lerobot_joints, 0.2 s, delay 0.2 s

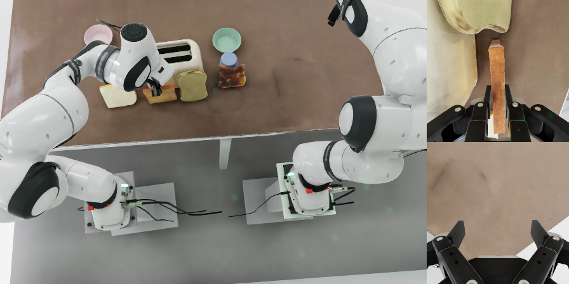R joints -6 -14 -4 -117 -1 104 -54, 481 -485 267, 1 1 -100, 71 -71 0, 88. L joints -24 -22 -16 -145 -7 125 53, 335 157 112, 0 0 -100, -100 -8 0, 19. Camera -178 -26 1145, 27 -1 -96, -7 -100 -1
{"right_j1.pos": -6.3, "right_j2.pos": -14.0, "right_j3.pos": -4.2, "right_j4.pos": -117.2, "right_j5.pos": -0.7, "right_j6.pos": 104.2, "right_j7.pos": -54.1, "right_grip.pos": 100, "left_j1.pos": -24.2, "left_j2.pos": -21.8, "left_j3.pos": -16.3, "left_j4.pos": -145.1, "left_j5.pos": -6.6, "left_j6.pos": 124.7, "left_j7.pos": 53.4, "left_grip.pos": 22}

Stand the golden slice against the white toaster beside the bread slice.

{"right_j1.pos": -6.3, "right_j2.pos": -14.0, "right_j3.pos": -4.2, "right_j4.pos": -117.2, "right_j5.pos": -0.7, "right_j6.pos": 104.2, "right_j7.pos": -54.1, "right_grip.pos": 100, "left_j1.pos": -22.2, "left_j2.pos": -18.8, "left_j3.pos": -16.2, "left_j4.pos": -141.4, "left_j5.pos": -5.5, "left_j6.pos": 123.7, "left_j7.pos": 54.6, "left_grip.pos": 21}
